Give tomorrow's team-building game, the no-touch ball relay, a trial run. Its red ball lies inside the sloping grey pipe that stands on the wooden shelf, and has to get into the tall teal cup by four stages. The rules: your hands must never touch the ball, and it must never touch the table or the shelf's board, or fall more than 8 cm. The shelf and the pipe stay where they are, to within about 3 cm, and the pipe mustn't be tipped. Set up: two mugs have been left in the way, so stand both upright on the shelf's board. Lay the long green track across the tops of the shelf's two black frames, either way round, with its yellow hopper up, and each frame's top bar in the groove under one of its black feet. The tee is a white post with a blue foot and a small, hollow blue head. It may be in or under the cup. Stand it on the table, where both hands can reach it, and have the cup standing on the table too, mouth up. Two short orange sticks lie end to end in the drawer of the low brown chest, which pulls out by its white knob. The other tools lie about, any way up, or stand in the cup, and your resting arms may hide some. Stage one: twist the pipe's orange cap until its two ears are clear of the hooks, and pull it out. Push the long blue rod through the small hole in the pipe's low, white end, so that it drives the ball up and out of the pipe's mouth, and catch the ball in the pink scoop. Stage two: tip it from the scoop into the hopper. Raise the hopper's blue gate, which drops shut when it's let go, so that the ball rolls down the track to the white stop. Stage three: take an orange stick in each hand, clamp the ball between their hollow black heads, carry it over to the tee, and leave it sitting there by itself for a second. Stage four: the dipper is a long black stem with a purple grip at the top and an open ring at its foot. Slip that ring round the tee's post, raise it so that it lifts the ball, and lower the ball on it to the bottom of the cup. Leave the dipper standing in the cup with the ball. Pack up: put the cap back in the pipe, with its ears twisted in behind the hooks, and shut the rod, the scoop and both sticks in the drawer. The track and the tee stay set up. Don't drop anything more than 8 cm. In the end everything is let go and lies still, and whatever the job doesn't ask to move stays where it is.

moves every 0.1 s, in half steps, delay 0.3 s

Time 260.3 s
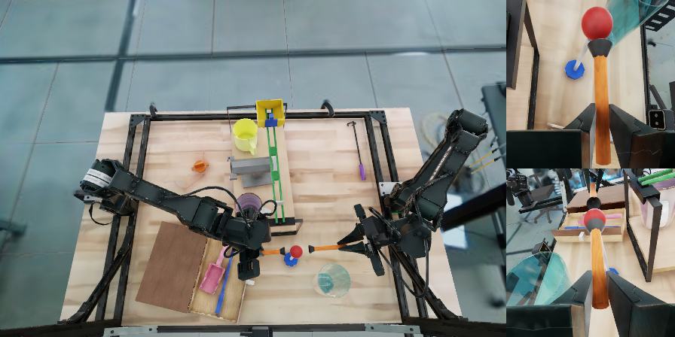C566 R556714285409539485494524597012 L500713282553582479506472404011

R503496501 L496496498
hold
hold
hold
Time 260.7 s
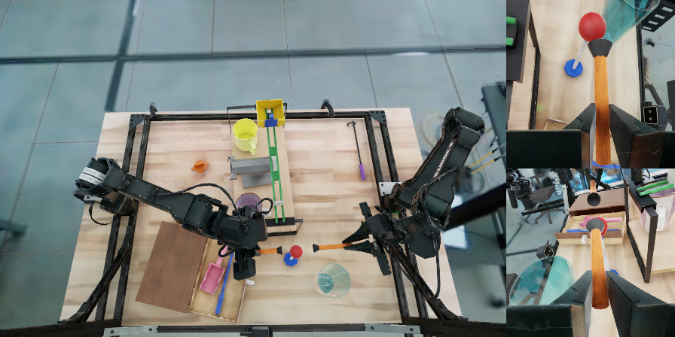C566 R558710285409539485494524597012 L498709282553582479506472404011

L497504499499498503490
L491514496500492507490
L483524494500484512490
L474536492501476518490
L467544491500470521490
L463550491503464521490
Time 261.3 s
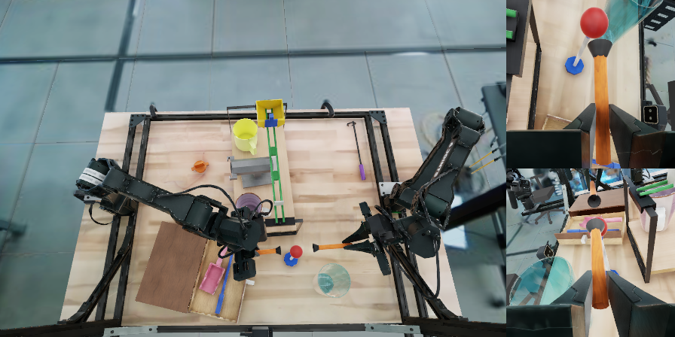C566 R558710285409539485494524597012 L497710282551584481510472404011

L458552494506460519490
L454552496510458517490
L452548497511456515490
L453542499513456511490
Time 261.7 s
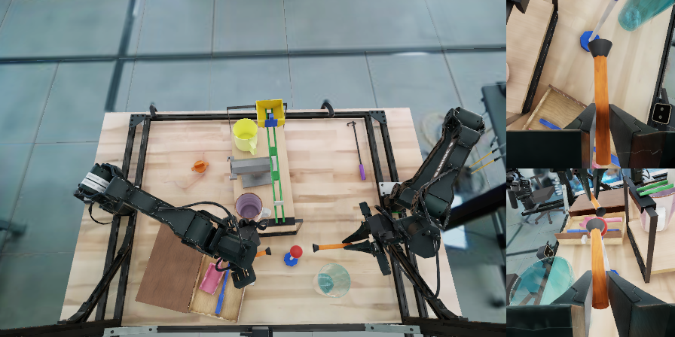C566 R558710285409539485494524597012 L491719280542590493534477409011

L455536502514460508490
L459530505516464504490
L464524505514470501490
L471518505512476498490
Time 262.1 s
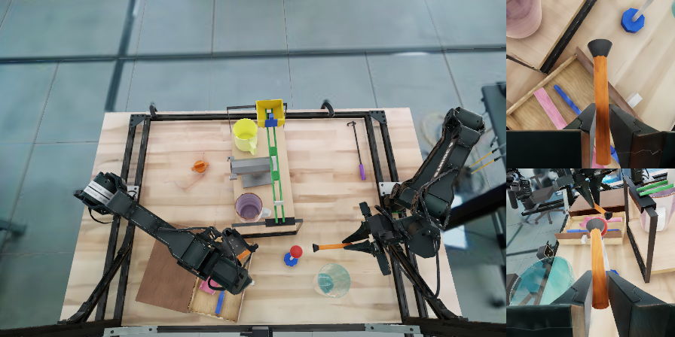C566 R558710285409539485494524597012 L481728279533593513561489422011

L480512505510482497490
L488508502506490499490
L496504500
L498500501
